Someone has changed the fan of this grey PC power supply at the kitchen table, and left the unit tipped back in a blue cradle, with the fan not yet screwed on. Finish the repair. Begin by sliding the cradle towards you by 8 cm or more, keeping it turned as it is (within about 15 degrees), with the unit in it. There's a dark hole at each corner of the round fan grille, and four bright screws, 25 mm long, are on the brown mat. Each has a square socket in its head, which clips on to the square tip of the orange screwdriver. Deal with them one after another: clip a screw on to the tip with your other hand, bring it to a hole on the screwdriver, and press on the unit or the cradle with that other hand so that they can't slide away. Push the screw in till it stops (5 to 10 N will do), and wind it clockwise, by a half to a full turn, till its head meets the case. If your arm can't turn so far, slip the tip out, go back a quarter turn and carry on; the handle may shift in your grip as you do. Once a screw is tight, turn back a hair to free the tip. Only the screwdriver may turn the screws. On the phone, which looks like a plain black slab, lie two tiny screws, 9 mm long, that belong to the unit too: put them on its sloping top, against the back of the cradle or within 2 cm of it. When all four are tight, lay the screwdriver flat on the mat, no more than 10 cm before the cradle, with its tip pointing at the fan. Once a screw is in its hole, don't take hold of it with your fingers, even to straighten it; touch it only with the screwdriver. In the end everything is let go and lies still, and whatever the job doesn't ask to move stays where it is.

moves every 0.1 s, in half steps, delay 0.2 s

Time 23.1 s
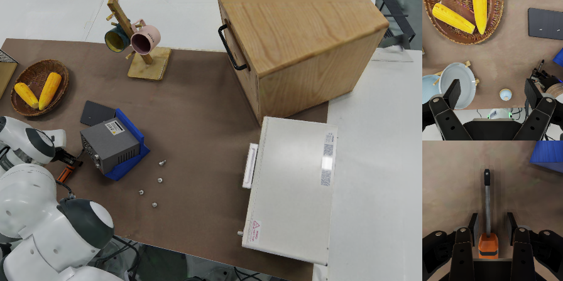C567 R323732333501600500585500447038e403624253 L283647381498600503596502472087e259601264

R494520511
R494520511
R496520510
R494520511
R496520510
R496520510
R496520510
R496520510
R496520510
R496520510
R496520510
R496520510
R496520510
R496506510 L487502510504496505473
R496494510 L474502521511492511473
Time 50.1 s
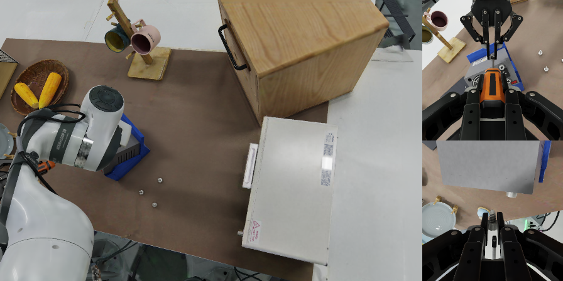C567 R367682326436577499545536418013e433598214 L349664309563553557544536418025e241607208

R501494493
R501494493
R501494491
R498494490
R497494486
R495496487
R497500486
R499502487
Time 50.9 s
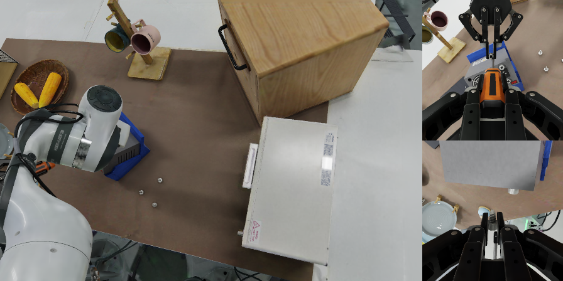C567 R366680326436577499545537418013e433598214 L349664309563553557544536418025e241607208

R500504489
R501504491
R501504491
R501504491
R498500490
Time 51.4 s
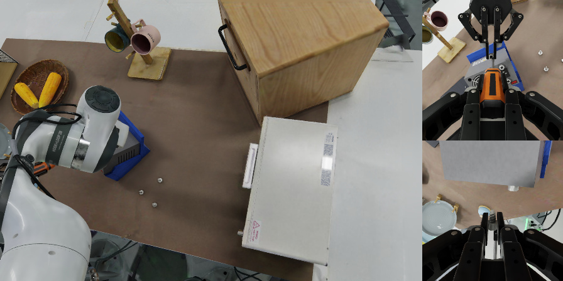C567 R366680325436577499545536418013e433597213 L349664309563553557544536418025e241607208

R494496490
R489492489
R487490488
R490492491
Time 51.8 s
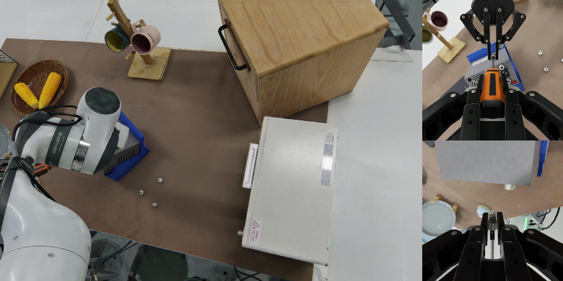C567 R366680324436577499544535418013e433597212 L349664309563553557544536418025e241607208

R493496494
R495498498
R495500498
R495500498
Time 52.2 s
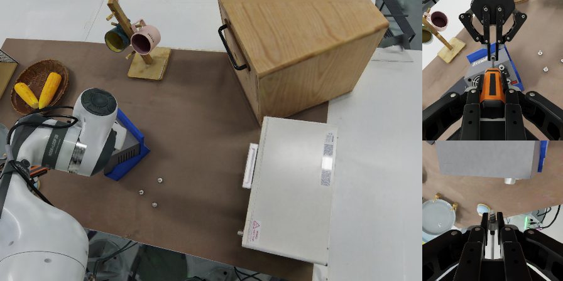C567 R365679323436577499544536418013e433597211 L349664309563553557544536418025e241607208

R496500500
hold
hold
hold
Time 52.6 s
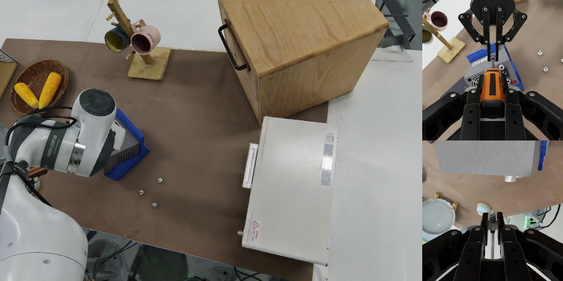C567 R364679323436577499544535418013e433597211 L349664309563553557544536418025e241607208

R498502501
R497500499
hold
R495498498
R495498498
R495498498
R495498498
R495498498
R495498498
R495498498
R495498498
R495498498
R497498497
R497498497
R497498497
R497498497
R497498497
R497498497498500501518
R497498497498500501518
R497498497498500501518
R503498501500500500509
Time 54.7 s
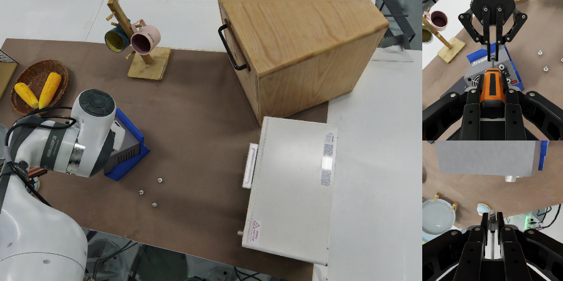C567 R363679322436577499544535418023e433597211 L349664309563553557544536418025e241607208

R516502508
R520504511
R520504511
R516504508
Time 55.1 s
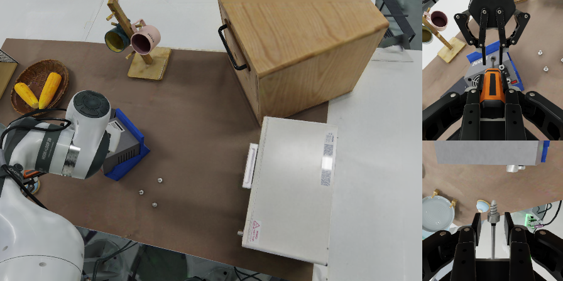C567 R362678321436577498544535418031e433597210 L349664309563553557544536418025e241607208

R509504505
R503504501
hold
hold
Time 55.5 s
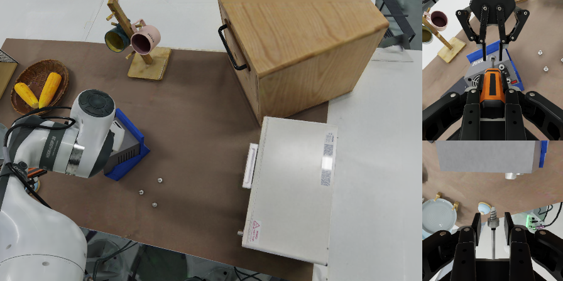C567 R364678322436577499543535417031e433597210 L349664309563553557544536418025e241607208

hold
R515484505
R530466509
R548480528 L494504507493492494490
R562498546 L487508512486486486490
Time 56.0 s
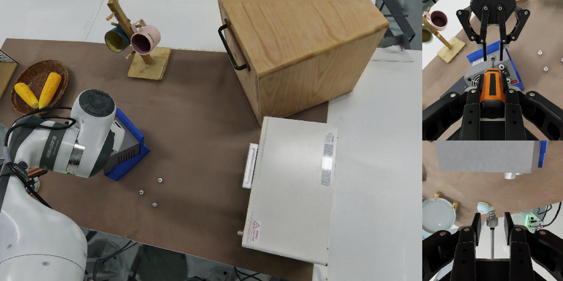C567 R365678322435576498544535417031e433597211 L349664309563553557544536418025e241607209

R559514549 L482510514481482484490
R547536561501498497468 L476514516476480479490
R531550571499498498468 L474518515476478478490
R525560581499498498470 L473518513473478476490
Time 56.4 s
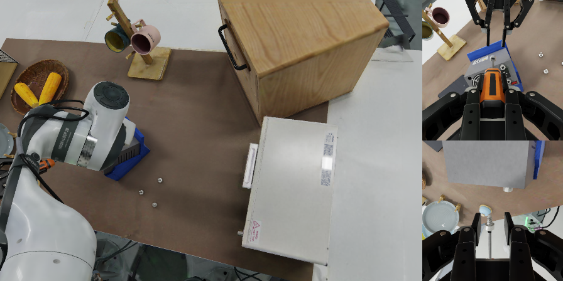C567 R374678327435576500543536417031e434598213 L347664311563553557550529418025e241607209

R515548569499498498486 L481516506479482481490
R514550576 L484514502479484481490
R515552583 L486514502478482479490
R516558593504500494500 L484516502475480476490
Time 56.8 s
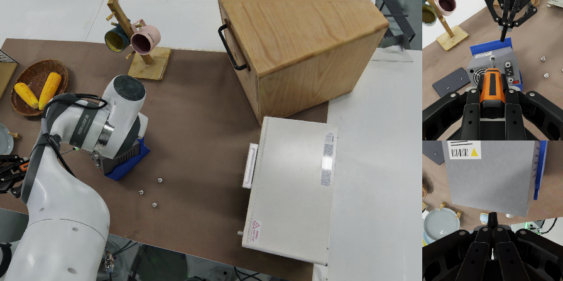C567 R377685335434575498543535417000e434599223 L344666314562553558559517421025e240607210

R512548577504500494500 L487514499481484480490
R510556576 L484516502477482475490
R509564574 L480518504471478471490
R506550562 L483516501475480476490
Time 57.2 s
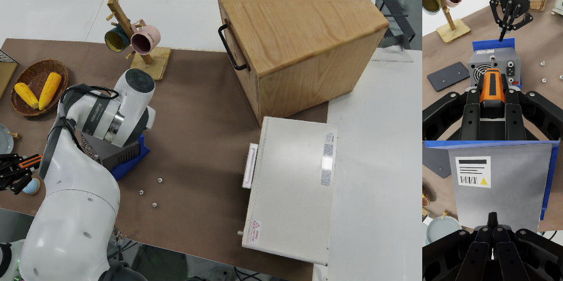C567 R379692343435576498544535417000e434602232 L341667316562553558566506425025e238607211

R497554540 L480518504472478475490
R488554522 L479520507469476472490
R486542512 L474522511465472467490
R482530509 L470524512463470463490
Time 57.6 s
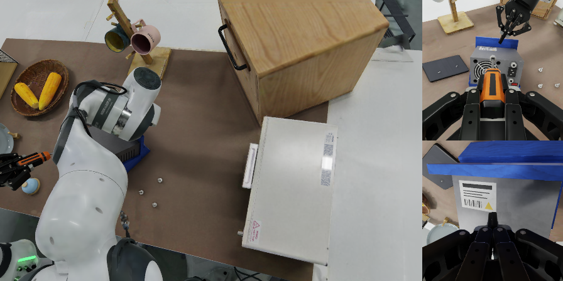C567 R380700348435576498544535417000e434605239 L338669319562553558573490432025e235607213

R486520508 L470526510461468464490
R488516507 L473526509461470464490
R487516505 L475524508461470464490e456508518
R487516505 L479522507464472465490
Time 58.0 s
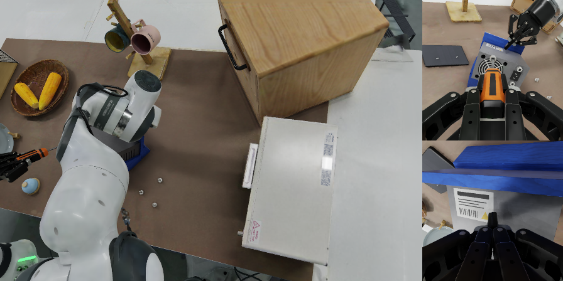C567 R379703348436577497545535418000e434606241 L332672323561553558578468447025e231607216

R488514507 L487516499471478471490
R487514505 L497516497478484477490
R487512505 L504514498482486482490
R487512505 L508514499484488483490
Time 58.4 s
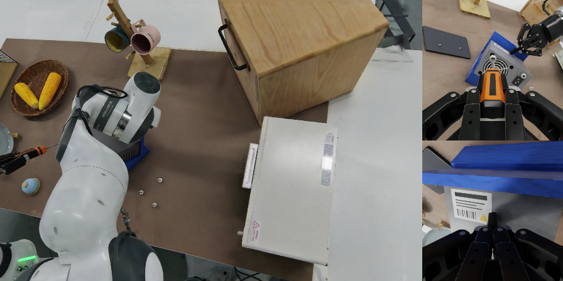C567 R378704347436577497545535418000e434606241 L328675326561553558579452461025e227607219

R487512505 L509512496488492486490
R484514502 L510512494489494489490
R482518499 L514510492492496490490
R482518499 L515508494493498492490
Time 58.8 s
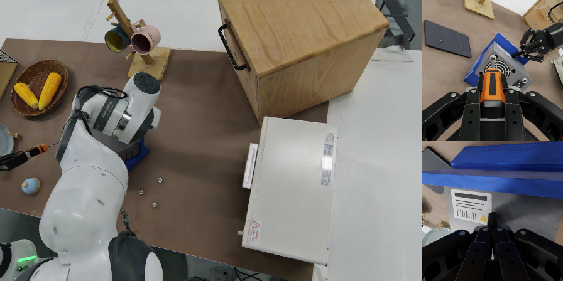C567 R378705348436577497545535418000e434606241 L328676327561553559578447467025e223607223

R482516499 L517508493493498494490
R484516498 L513506490493500494490
R484516498 L511504491495500493490
R484516498 L510500492495498493490
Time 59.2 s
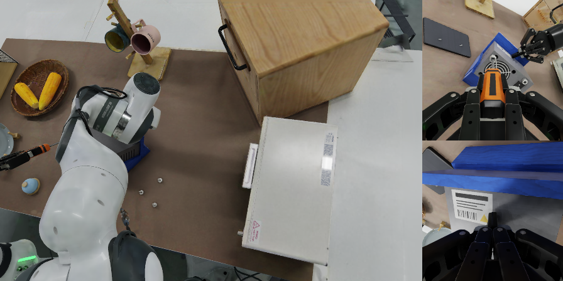C567 R378705348436577498545535418000e434606241 L329678328561553559578446468025e221607225

R484516498 L509498490496500495490e490502506
R485516495 L508498488
R486516493 L508498488
R488516492 L506500489
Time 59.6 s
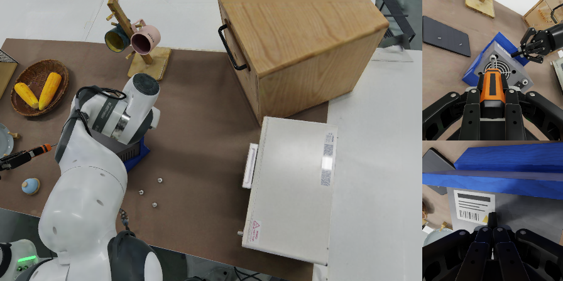C567 R377705349436577500544536418000e433606240 L330678328561553558577445469025e220607227

R489516489 L504500490
R489516489 L503500492
R489516489 L500498494
R489516489 L498498496
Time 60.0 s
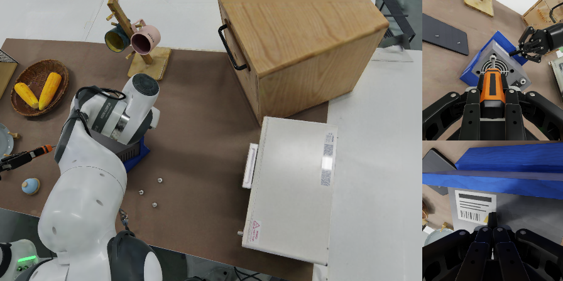C567 R377705349436577500544536418000e433606240 L331678327562554558577444470025e220607227

R489516489 L497496499
R489516489 L497496499
R489516489
R489516489
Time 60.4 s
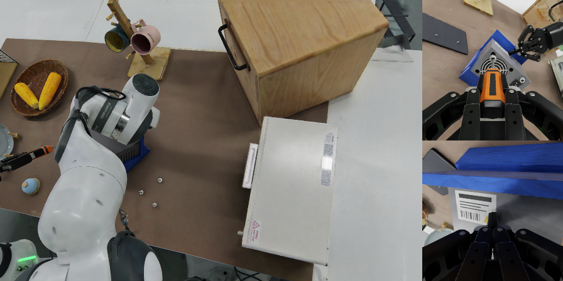C567 R377705349436577500544536418000e433606240 L331678327562553557577444469025e220608227

R489516489
R489516489
R489516489
R489516489 L501502502
R489516489 L502504504
R489516489 L504504505
R489516489 L506506504
R489516489 L509506505
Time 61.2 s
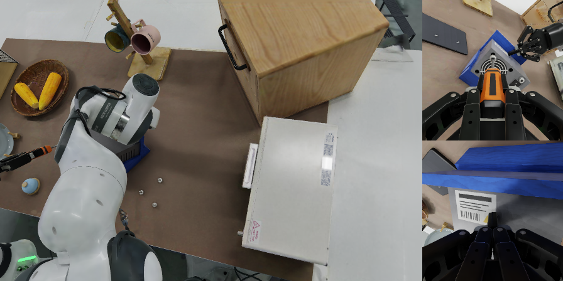C567 R377705349436577500544536418000e433606240 L330678327562553557576443469025e219608227

R489516489 L509506505
R489516489 L509506507
R489516489 L509504507
R489516489 L509504507
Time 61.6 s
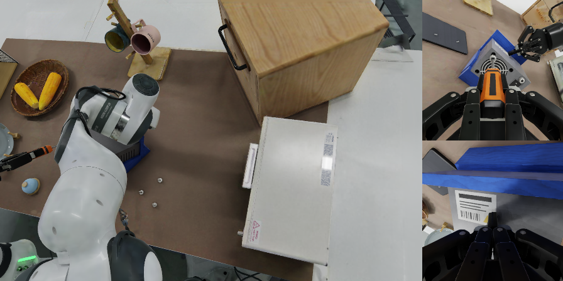C567 R377705349436577500544536418000e433606240 L331678327563553557576443470025e218608228

R489516489 L509504507
R489516489 L507502508
R489516489 L507502508
R489516489 L506500508
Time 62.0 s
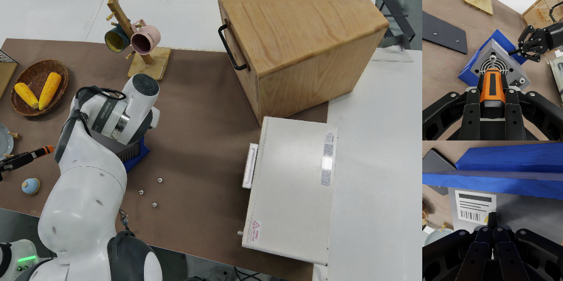C567 R377705349436577500544536418000e433606240 L331679327563553557576442470025e217608230

R489516489 L505500507
R489516489 L505498507
R489516489 L505496507
R489516489 L507500508
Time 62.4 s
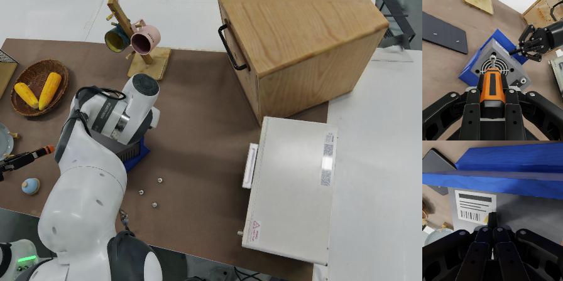C567 R377705349436577500544536418000e433606240 L332679328562553557577444469025e216608231

R489516489 L508504510
R489516489 L512508508
R489516489 L512510508
R489516489 L514510507
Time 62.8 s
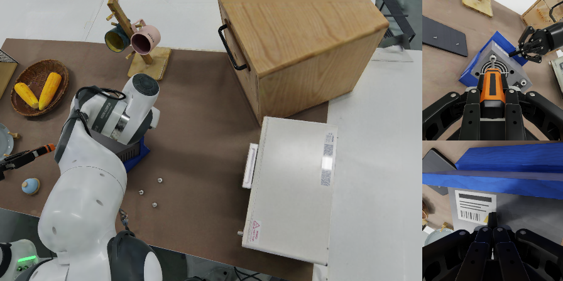C567 R377705349436577500544536418000e433606240 L332679329562553558577444468025e215608233

R489516489 L513510510
R489516489 L509508507
R489516489 L507506506
R489516489 L505504502e514492503
